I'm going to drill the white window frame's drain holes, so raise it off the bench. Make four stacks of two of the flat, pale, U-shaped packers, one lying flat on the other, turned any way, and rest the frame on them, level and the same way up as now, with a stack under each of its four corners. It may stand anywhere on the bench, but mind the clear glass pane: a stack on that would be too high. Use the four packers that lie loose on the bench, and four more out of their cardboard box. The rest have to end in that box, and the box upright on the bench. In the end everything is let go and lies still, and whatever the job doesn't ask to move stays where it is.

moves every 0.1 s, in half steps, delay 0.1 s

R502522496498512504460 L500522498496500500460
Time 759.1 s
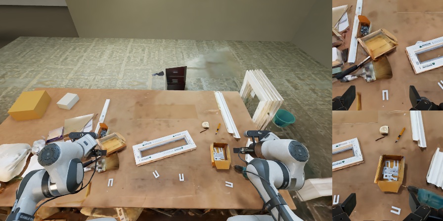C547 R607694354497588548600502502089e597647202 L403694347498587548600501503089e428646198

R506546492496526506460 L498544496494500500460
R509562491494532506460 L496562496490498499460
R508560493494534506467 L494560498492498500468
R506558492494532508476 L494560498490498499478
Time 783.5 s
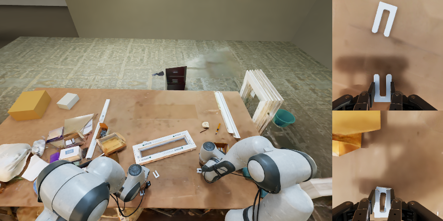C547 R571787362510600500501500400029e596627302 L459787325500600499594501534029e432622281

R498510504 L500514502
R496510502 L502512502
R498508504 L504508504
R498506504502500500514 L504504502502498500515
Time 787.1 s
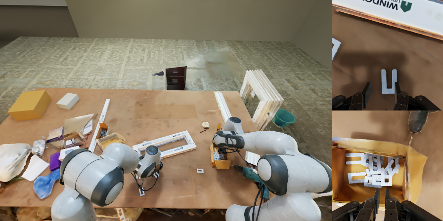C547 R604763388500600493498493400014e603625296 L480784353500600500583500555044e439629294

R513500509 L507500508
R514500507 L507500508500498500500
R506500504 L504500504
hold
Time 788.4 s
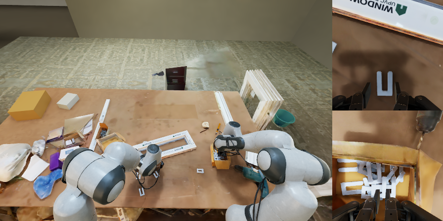C547 R606776388499600492498492400014e609631305 L481785355500600500583500556044e439629295

R500526500
R500520500
R502514500
R502512500
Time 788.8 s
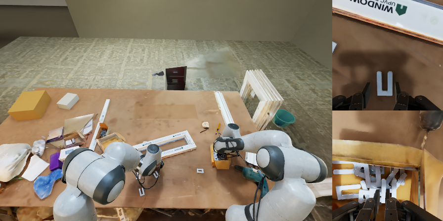C547 R606780387499600492498492400014e610632308 L481785355500600500583500556044e439629295

R500514500
R500514500
R500512500
R502506500
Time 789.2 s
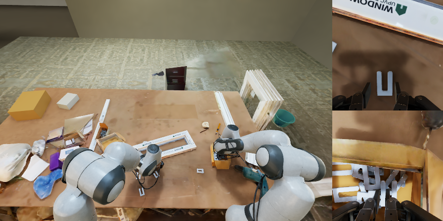C547 R606783387499600492498492400014e611633309 L481785355500600500583500556044e439629295

hold
hold
hold
R500504500 L502514498
R500508500 L504528500
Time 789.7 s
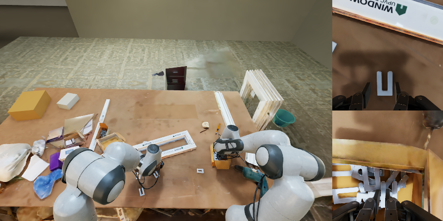C547 R606784387499600492498492400014e611634309 L481785355500600500583500556044e440630296

R500510498 L506532502
R500510500 L504524506
R500506500 L500510504
R500506500 L500506504
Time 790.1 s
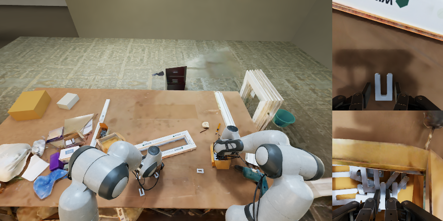C547 R606785387499600492498492400014e611634310 L482790355500600500583500556044e441632299

R500506500 L500506502
R500506500 L502504502
R500506500500500500493 L502502504500498500460
R500506500500500500493 L500502504500498500460
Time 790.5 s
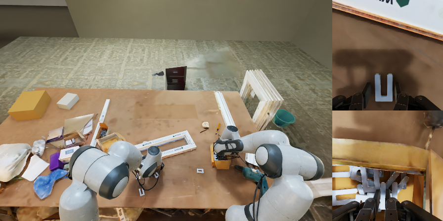C547 R606785387500600493498493400012e611634310 L482790355500600500583500556041e441632299

R500506498500500500495 L500502502500500500460
R500506494 L500502500500500500469
R500498496 L500498500500500500471
R500492496 L500494500500500500471
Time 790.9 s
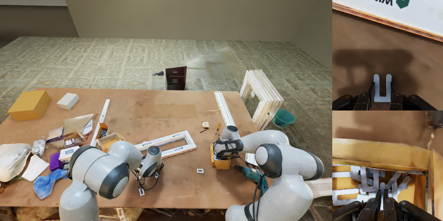C547 R606785388500600493498493400008e611634310 L482790355500600500582500557029e441632299

R500468498498500500493 L500482500500500500471
R500444500498500500493 L500472500
R498430502500500500493 L500470498
R498440500 L500478496
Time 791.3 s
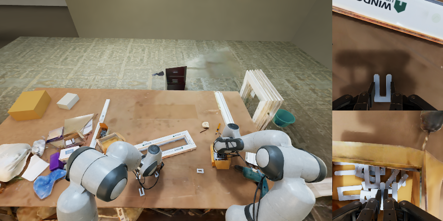C547 R606776388500600493497493400008e609631306 L482786355500600500582500557029e440630297

R498456498 L498484498
R500470500 L498488498
R498472500 L498488498
R498476500 L500490498
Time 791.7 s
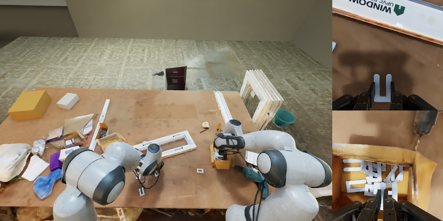C547 R606770389500600493497493400008e606628301 L482784355500600500582500557029e439629295

R498474498 L500488498
R498478498 L498490498
R498484498 L498492498
R500484500 L498494498
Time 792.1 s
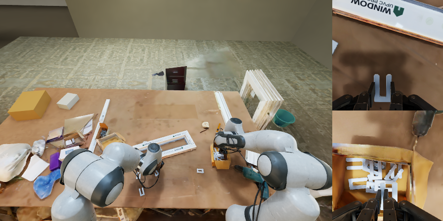C547 R606766389500600493497493400008e605627299 L482782355500600500582500557029e439628294

R500482500 L500494498
R498478500 L500494498
R498484498 L500496498
R498492496 L498496498
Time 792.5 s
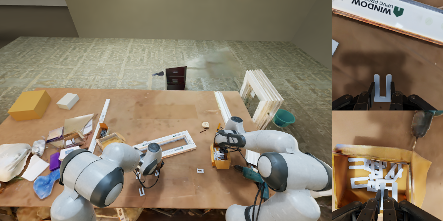C547 R606763389500600493497493400008e605626298 L482782355500600500582500557029e438628293

R498498496 L498496498
R498496498
R498496500
R498496500
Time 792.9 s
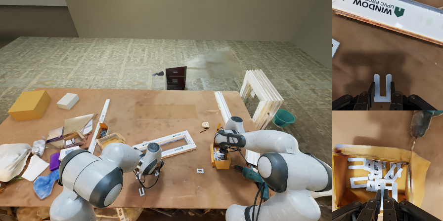C547 R606764389500600493497493400008e605626298 L482781355500600500582500557029e438628293

hold
hold
hold
hold
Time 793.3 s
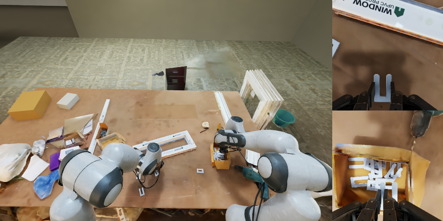C547 R606763389500600493497493400008e604626298 L482781355500600500582500557029e438628293

hold
R476500503 L486500499
R451500507 L470500496500504500490
R433502510 L456500495500506500490
R435504512500498500493 L454500497502506500490
R441510512 L456500497502506500490
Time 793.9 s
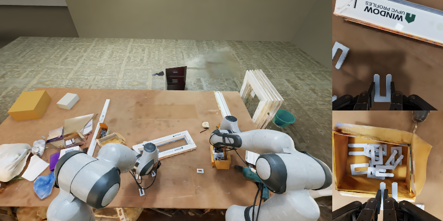C547 R594763390499600493499493400008e602626299 L474781354500600500584501554029e435627291

R439512512 L456500497502506500490
R439520512 L454500497500506500490
R439524512 L454500497500506500490
R443532509 L456500497500506498490
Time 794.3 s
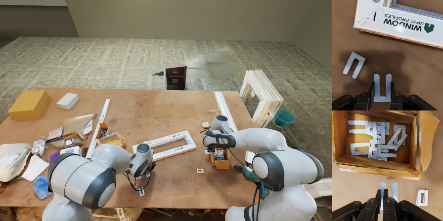C547 R581766392499600493499493400008e601629303 L464781353499600499587501550029e432625289

R445532509500498500493 L456500497502506498490
R447536509 L456504495502506500490
R447540509 L456508495
R449544507 L462514498500504500490
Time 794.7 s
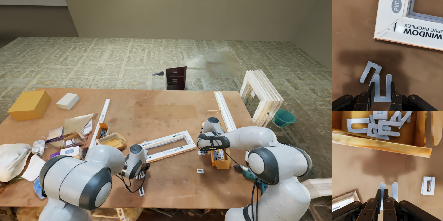C547 R569774392499600492500492400008e600632310 L455782352500600500589500546029e430625289

R454544505 L468518500500506500490
R474526506 L484514501
R482526507500498498493 L494512502
R484528505 L496510502
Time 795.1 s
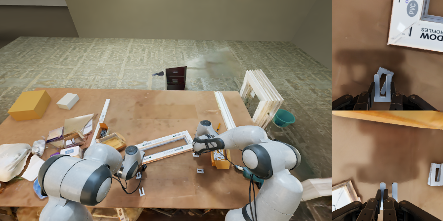C547 R562780393499600492501492400008e598637316 L451785352500600500590500544029e429625290

R478536503 L494514502
R486524505 L496512504
R496516506e485508509 L498508504
R496516504e485508509 L498506504
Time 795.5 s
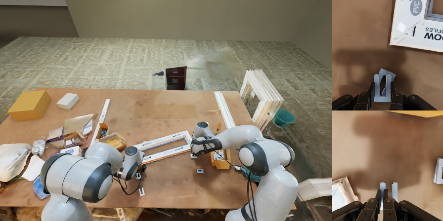C547 R559785393500600492501492400008e597639319 L450786352500600500590500544029e429626292

R492520504 L498508504
R496518504 L500508504
R502516506 L500508504
R498516504 L500508504
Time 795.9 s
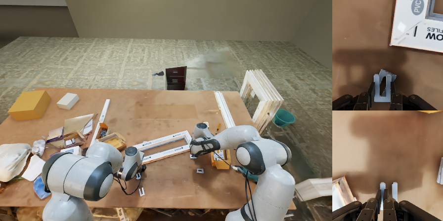C547 R558788393499600492501492400008e596641321 L450788352500600500590500544029e429626293

R498514504 L500508504
R500512504 L500506504
R502508504502500500514 L500504504502500500515
R500506504502500500506 L500504504502500500515
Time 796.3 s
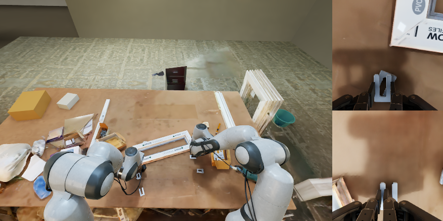C547 R558790393499600492501492400008e596642322 L450788352500600500590500544029e429627294

R500506502500500498506 L500504502500500500515
R500504500 L500502500500500500508
L502500502
hold
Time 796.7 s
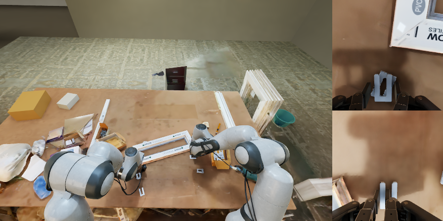C547 R557790393500600492501492400014e596642322 L450789352500600500590500544044e429627294

hold
hold
hold
hold
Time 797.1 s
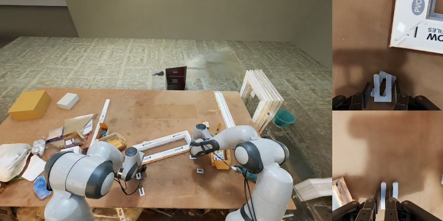C547 R557790393500600492501492400014e596641321 L450789352500600500590500544044e429626293

hold
R500494500 L500494500
R500484500 L500488500
R510452501 L500466500500500500536
R518422497502500502500 L498448498500500500536
R536420494502498502525 L495450510498502500533
R545440491502498502525 L493464520498504500524
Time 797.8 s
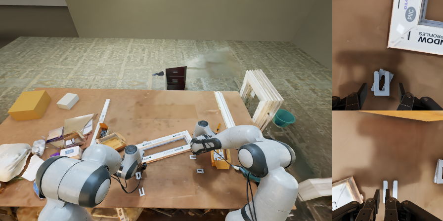C547 R562777394500600494501494400016e597636315 L450780353500600501590500544065e428624288

R545456493502498502522 L494476530498504500514
R548456495502498500513 L494486538500504500505
R553452491 L491494546
R534470494502500502500 L492504532
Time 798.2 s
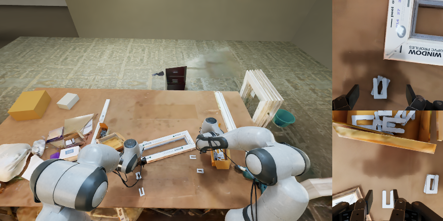C547 R572769393501600495502495400038e598630307 L449777361500600501591500542079e427624287

R534478494 L494506532498504500500
R544480495502498502500 L493502542
R562474496504498500500 L488502557498504500500
R565478492 L489504555498506500500
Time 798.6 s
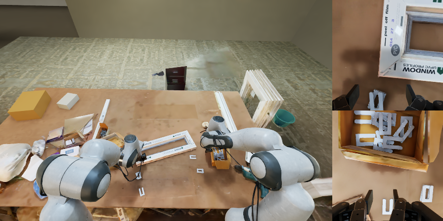C547 R583764393500600497502497400038e600628302 L447778370500600500592500539079e427626293

R559490492 L493504552
R562492496504498500500 L491502552500504500500
R562496496 L489504551498506500500
R553496493 L491504544
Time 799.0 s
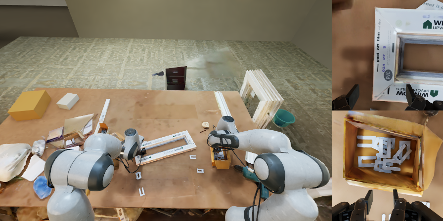C547 R596763393500600498503498400038e602626298 L445779382500600501593500536079e427630300

R534498496 L494502532
R528496500 L497500522500502500500
R526496500502500502500 L495498518
R526496500 L495500516
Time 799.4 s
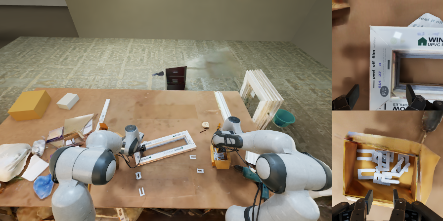C547 R603763392500600499503499400038e603626298 L445779387500600501593500535079e427632304

R520498497 L495500514500502500500
R512498497502498500500 L497500512
R512498497 L497500510
R516498497 L497500510498502500500
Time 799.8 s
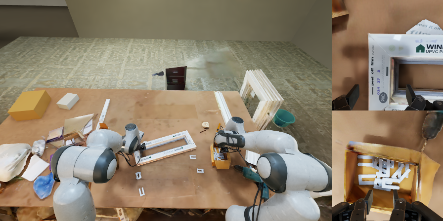C547 R607763392500600499504499400038e604626297 L444779390500600501594500535079e427633306

R514496497 L497500510
R512496499 L497498512
R506496498 L498500506
R502496498
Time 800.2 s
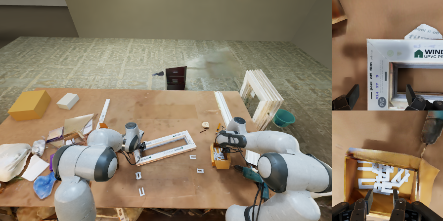C547 R609763392500600499504499400038e604626297 L444779392500600500594500534079e427634307

R498496498
R498496498
R498496498
hold
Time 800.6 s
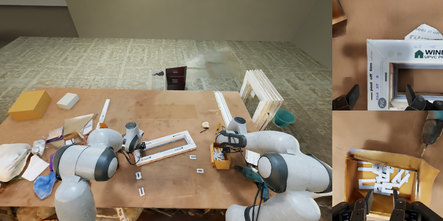C547 R609763392500600500504500400038e604626297 L444779392500600500594500534079e427634307

hold
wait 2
R510522503502502500500
R518544503502504500500
R522566505
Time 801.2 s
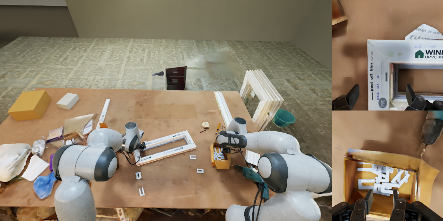C547 R611766392499600500502500400038e606627299 L444779392500600500594500534079e427634307

R517568509500504498500
R509562509
R506560506
R504550504
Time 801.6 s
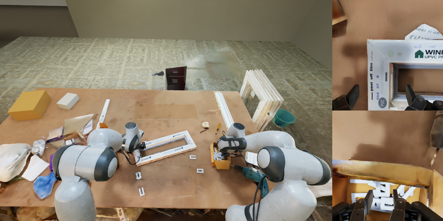C547 R613780392499600500501500400038e611632307 L444779392500600500594500534079e427634307

R504538506
R502522504
R500516504
R502512502
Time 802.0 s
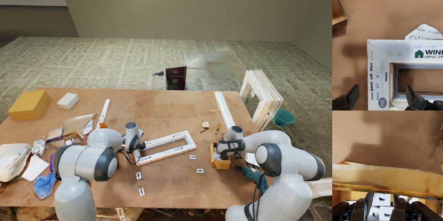C547 R613785392500600500501500400038e612635311 L444779392500600500594500534079e427634307

R502510504
R502506504
R502504504
R502504502500500500489
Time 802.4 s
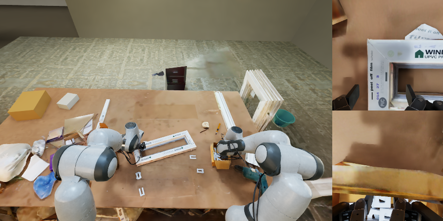C547 R613786393500600500501500400038e613636312 L444779392500600500594500534079e427634307

R502504502500500500489
R500502502500500500491
hold
R498496500
